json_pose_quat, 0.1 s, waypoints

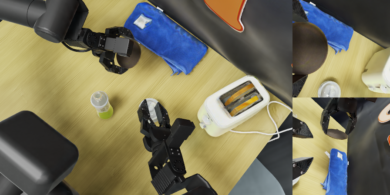R 373 -58 306, 54 71 -46, 54 -70 -46, 41. L 472 126 258, 49 -27 -83, -83 -45 -34, 99. Camera 161 -218 1197, 23 21 -95, 66 -75 0
{"right": {"position": [0.373, -0.058, 0.306], "rotation": [0.349, -0.838, -0.162, -0.388], "gripper": 0.041}, "left": {"position": [0.472, 0.126, 0.258], "rotation": [0.022, -0.798, 0.526, -0.291], "gripper": 0.099}}

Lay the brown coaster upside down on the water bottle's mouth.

{"right": {"rotation": [0.348, -0.838, -0.160, -0.389], "gripper": 0.040}, "left": {"position": [0.458, 0.080, 0.266], "rotation": [0.024, -0.705, 0.602, -0.375], "gripper": 0.089}}
